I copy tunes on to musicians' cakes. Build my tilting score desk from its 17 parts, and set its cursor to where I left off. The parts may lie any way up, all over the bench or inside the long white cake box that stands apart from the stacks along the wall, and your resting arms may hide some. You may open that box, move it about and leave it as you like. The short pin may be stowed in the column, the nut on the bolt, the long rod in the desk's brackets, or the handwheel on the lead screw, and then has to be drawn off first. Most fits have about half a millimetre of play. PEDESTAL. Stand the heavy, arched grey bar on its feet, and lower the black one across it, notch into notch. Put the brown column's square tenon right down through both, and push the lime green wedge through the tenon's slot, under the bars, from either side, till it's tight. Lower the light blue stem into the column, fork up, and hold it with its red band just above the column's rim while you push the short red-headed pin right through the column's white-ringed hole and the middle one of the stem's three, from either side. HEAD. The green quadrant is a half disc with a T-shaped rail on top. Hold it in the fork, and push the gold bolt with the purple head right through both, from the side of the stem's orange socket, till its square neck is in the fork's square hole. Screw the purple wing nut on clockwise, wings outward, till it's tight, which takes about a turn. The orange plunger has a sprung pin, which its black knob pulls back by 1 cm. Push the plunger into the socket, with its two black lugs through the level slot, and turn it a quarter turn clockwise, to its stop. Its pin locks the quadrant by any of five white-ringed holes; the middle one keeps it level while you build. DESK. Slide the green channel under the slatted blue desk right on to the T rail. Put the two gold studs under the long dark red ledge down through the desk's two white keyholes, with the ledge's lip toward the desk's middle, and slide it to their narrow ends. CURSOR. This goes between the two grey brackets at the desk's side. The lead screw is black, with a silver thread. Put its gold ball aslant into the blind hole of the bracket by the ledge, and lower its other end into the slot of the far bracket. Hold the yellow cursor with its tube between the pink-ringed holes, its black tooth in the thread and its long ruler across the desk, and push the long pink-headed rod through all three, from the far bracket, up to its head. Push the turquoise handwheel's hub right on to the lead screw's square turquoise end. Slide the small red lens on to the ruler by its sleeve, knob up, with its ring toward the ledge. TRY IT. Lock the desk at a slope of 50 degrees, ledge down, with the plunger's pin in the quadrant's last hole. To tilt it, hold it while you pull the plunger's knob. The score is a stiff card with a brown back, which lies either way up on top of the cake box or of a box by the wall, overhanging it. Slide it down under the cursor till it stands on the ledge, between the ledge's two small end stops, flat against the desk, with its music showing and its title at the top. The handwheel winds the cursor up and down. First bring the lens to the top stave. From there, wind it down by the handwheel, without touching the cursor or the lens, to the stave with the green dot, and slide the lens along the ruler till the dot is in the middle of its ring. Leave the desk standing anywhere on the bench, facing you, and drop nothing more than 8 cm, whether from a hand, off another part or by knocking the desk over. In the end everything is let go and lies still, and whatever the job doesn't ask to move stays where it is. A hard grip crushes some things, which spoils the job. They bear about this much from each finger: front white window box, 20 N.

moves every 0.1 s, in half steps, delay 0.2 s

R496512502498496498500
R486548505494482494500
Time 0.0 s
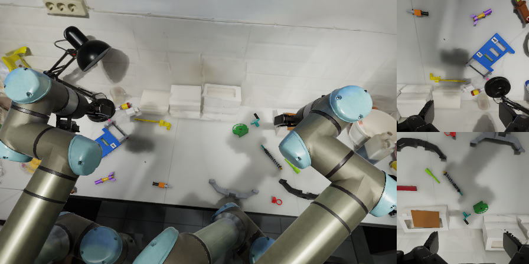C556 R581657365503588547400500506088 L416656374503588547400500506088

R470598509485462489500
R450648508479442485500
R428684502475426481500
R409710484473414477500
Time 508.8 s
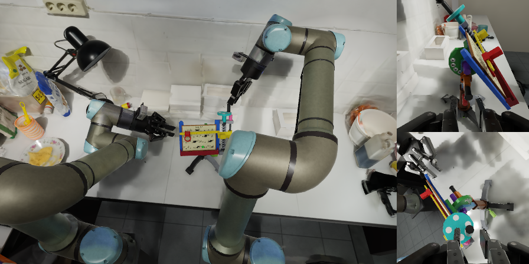C556 R535672402458584465549554568029 L478702388587550504504501400027

R494512494
R494508494
R494508494
R494506496
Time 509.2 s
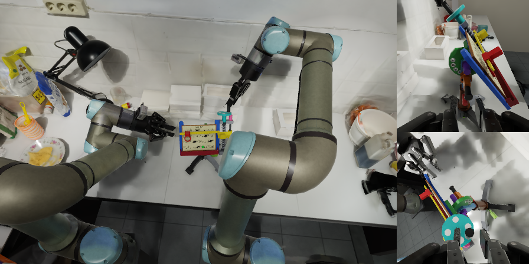C556 R534674401458583465549554568029 L478702388587550504504501400027

R496506496
R496504496
R496504496
R496504498
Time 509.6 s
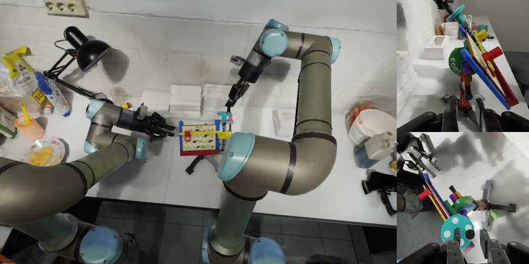C556 R534675401458583465549554568029 L478702388587550504504501400027

R498504498
R496504498
R496504496
R496504496
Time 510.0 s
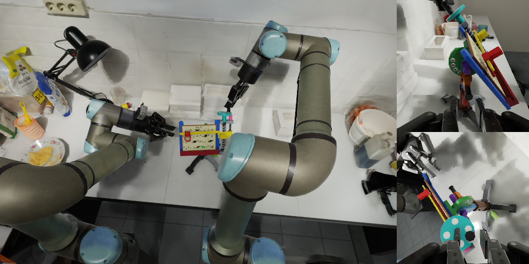C556 R533676401458583465549554568029 L478702388587550504504501400027

R498502496
R498502498
R498502498
R496504498
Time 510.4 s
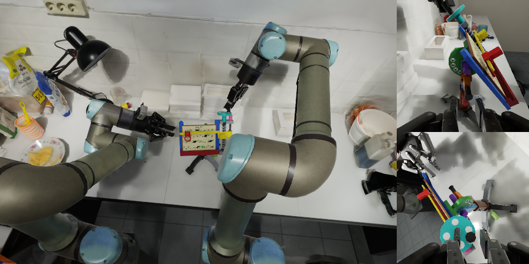C556 R533677400458583465549554568029 L478702388587550504504501400027

R496504498
R496502498
hold
hold
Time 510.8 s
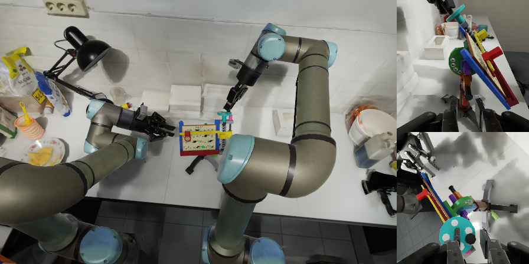C556 R532678400458583465549554568029 L478702388587550504504501400027

R500500498500500500471
R500500498500500500471
R500500500500500500471
R500500500500500500486
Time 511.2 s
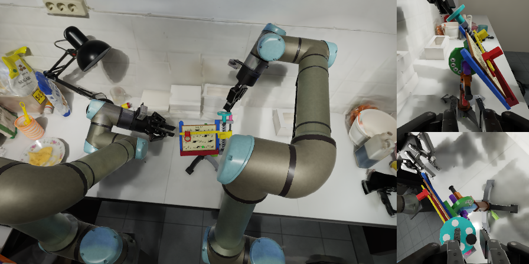C556 R532678400458583465549554568014 L478702388587550504504501400027

R500500500500500500486
R500500500500500500486
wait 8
R504496494
R507490488
R505486482
R503486480
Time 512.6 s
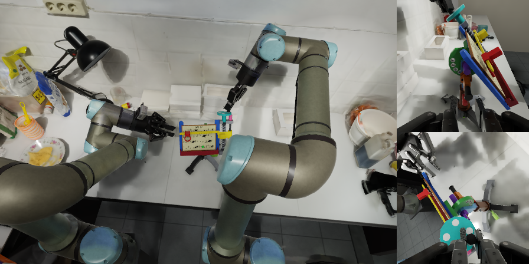C556 R532677399458584465549554568014 L478702388587550504504501400027

R497486480
R495486480
R489488483
R483490485
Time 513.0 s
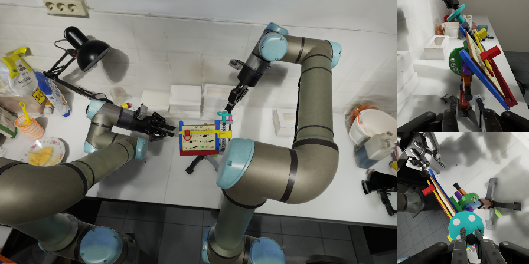C556 R532674396458584465549554568014 L478702388587550504504501400027

R479494489
R478496491
R476498495
R474500499
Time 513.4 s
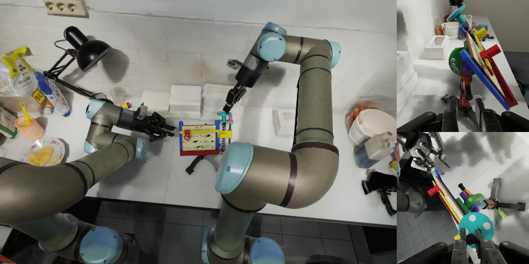C556 R529673393458584465549554568014 L478702388587550504504501400027

R476504505
R478508507
R483510511
R485512515
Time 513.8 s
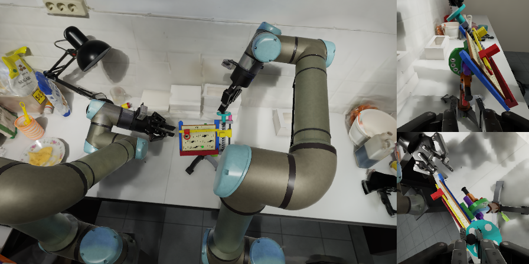C556 R525673394458584465549554568014 L478702388587550504504501400027

R489514519
R493516518
R499516520
R501516520
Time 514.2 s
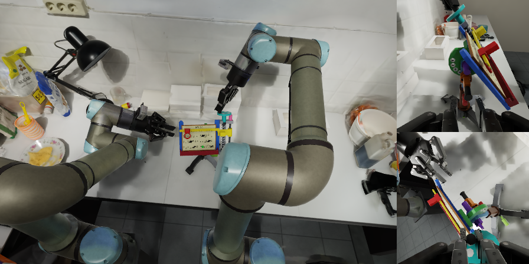C556 R522676397458584465549554568014 L478702388587550504504501400027

R507514520
R511512517
R517510515
R521510513
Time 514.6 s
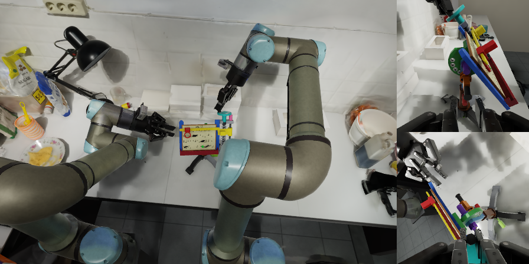C556 R523678400458583465549554568014 L478702388587550504504501400027

R524506509
R526504505
R526500501
R526500497
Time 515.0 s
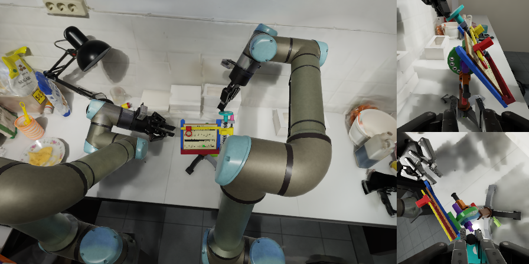C556 R527679401458584465549554568014 L478702388587550504504501400027

R524496493
R521492489
R517488485
R513486481
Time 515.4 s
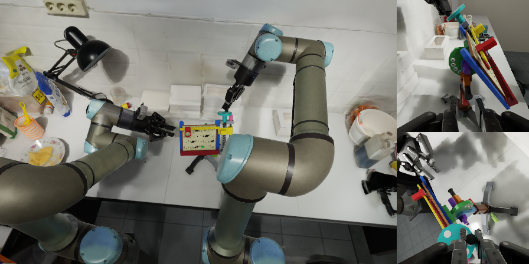C556 R531678401458584465549554568014 L478702388587550504504501400027

R509486480
R505486480
R499486480
R495486480
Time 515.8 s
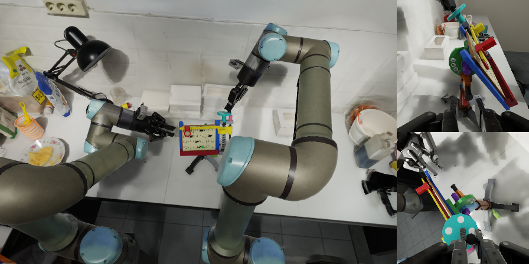C556 R533676397458584465549554568014 L478702388587550504504501400027

R489488483
R485490485
R479492487
R479494489
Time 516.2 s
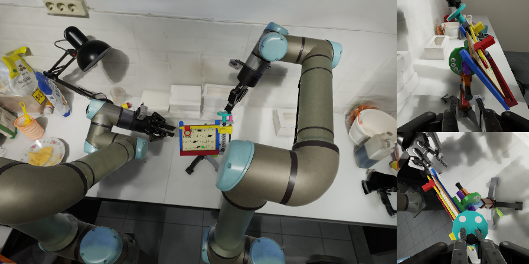C556 R531674394458584465549554568014 L478702388587550504504501400027

R484496495
R486500499
R486500501
R484502501
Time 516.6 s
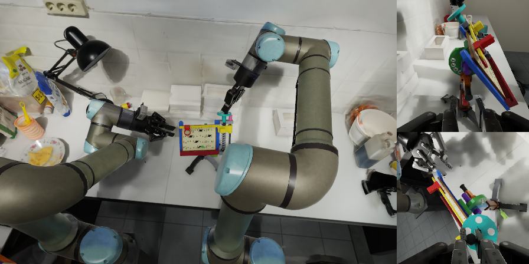C556 R528673393458583465549554568014 L478702388587550504504501400027

R486502501
R486504503
R488504505
R490506504
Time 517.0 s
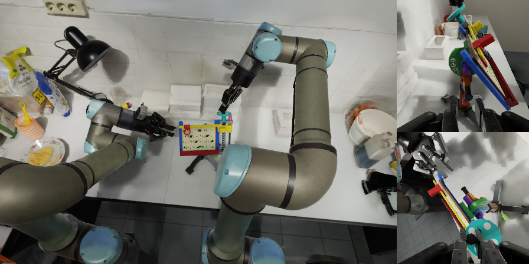C556 R525673393458584465549554568014 L478702388587550504504501400027

R492506504
R494506506
R494506506
R494506506
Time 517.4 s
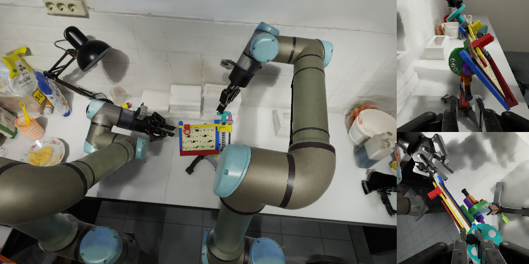C556 R524674394458584465549554568014 L478702388587550504504501400027

R494504504
R496504504
R496504504
R498504504
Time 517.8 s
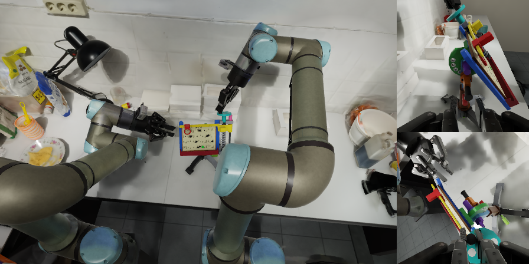C556 R523674395458584465549554568014 L478702388587550504504501400027

R498504504
R498504506
R498504506
R498504506
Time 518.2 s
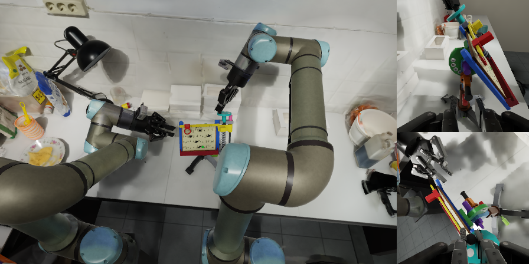C556 R523675395458584465549554568014 L478702388587550504504501400027

R500504504
R498504506
R498504506
R498504506
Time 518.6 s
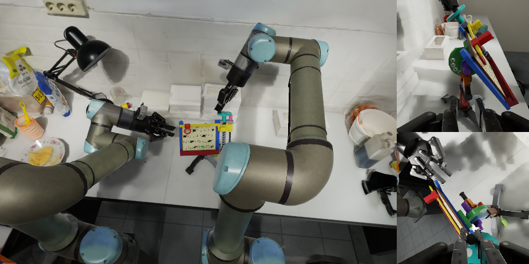C556 R523675396458584465549554568014 L478702388587550504504501400027

R500504502
hold
hold
hold
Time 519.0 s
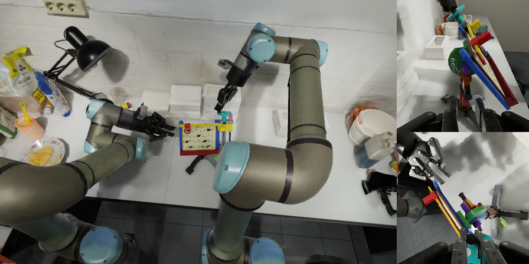C556 R522676397458584465549554568014 L478702388587550504504501400027

hold
R502496494
R501490486
R507486482
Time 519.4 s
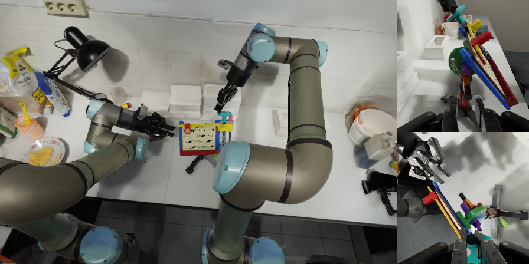C556 R522676397458584465549554568014 L478702388587550504504501400027

R513486483
R519488487
R521490489
R524494493
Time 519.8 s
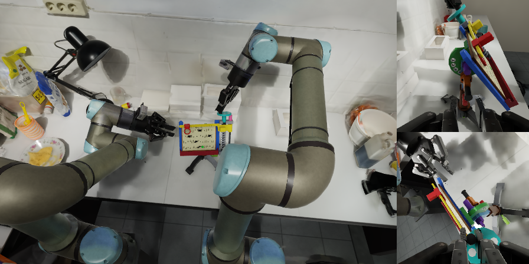C556 R524674394458583465549554568014 L478702388587550504504501400027

R526496495
R526500501
R524502503
R522506509
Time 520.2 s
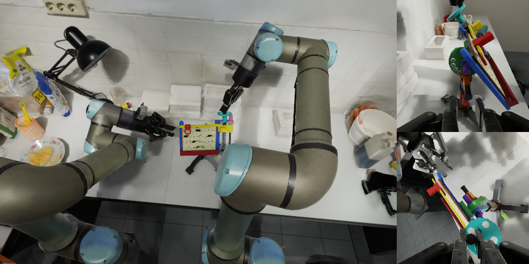C556 R528673393458583465549554568014 L478702388587550504504501400027

R521508511
R517512515
R513512517
R507514520
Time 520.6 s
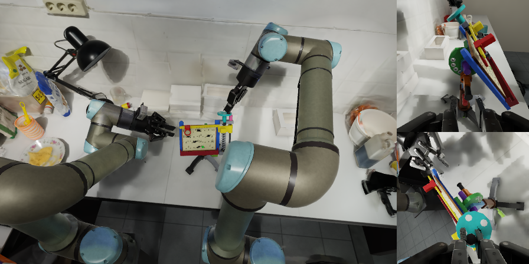C556 R532674395458583465549554568014 L478702388587550504504501400027

R505514520
R497514520
R493514520
R485512517
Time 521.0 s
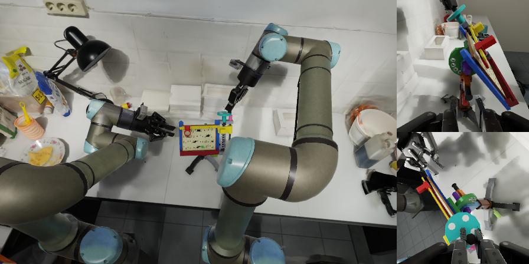C556 R533677398458583465549554568014 L478702388587550504504501400027

R485512515
R479508511
R478506509
R476502503
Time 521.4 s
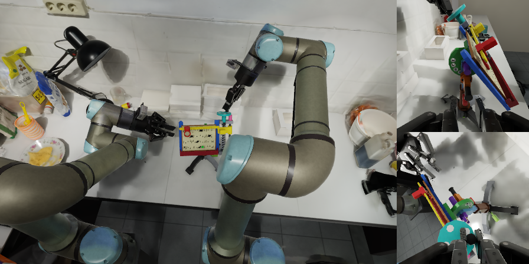C556 R530679401458583465549554568014 L478702388587550504504501400027

R476500499
R478496495
R478494491
R481490487
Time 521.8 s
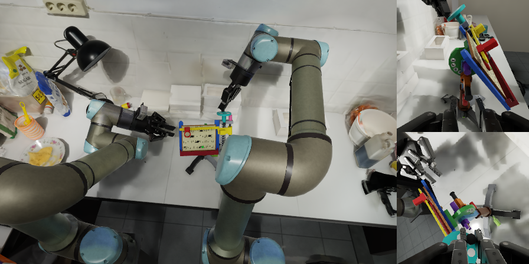C556 R526679401458583465549554568014 L478702388587550504504501400027

R483488485
R489486483
R493484480
R499484480
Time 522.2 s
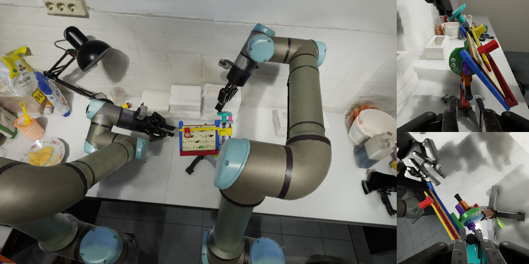C556 R523677399458583465549554568014 L478702388587550504504501400027

R503484480
R509486482
R513486481
R517488485
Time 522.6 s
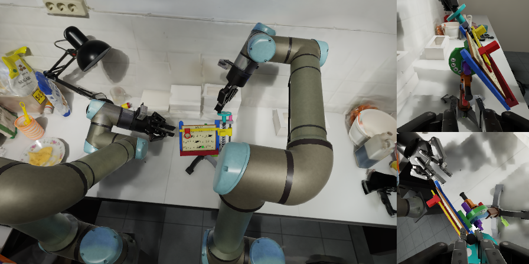C556 R523675395458583465549554568014 L478702388587550504504501400027

R519490487
R524494493
R526496495
R526500501
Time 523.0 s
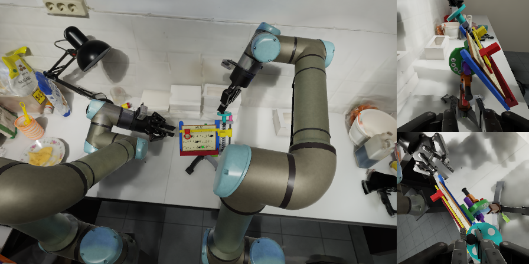C556 R526673393458583465549554568014 L478702388587550504504501400027

R524502503
R522504509
R521508511
R517510515
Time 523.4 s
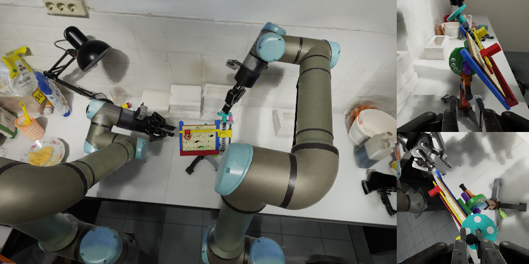C556 R530673393458583465549554568014 L478702388587550504504501400027

R515512517
R509514522
R505516522
R497514520
